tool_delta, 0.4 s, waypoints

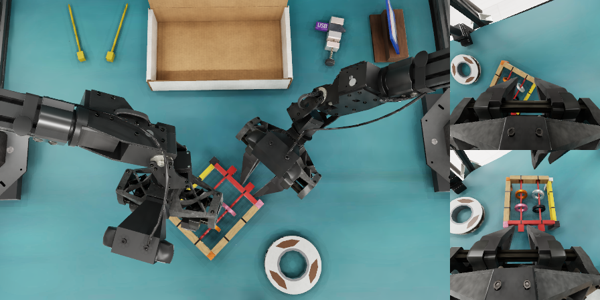R 46 723 91, -53 65 -54, -71 0 70, 26. L -84 676 27, -2 92 -40, -96 9 26, 36. Camera 766, 0 98 21, 100 0 0

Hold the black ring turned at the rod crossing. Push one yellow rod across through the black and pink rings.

R510501491500498500500 L483521480521504465499
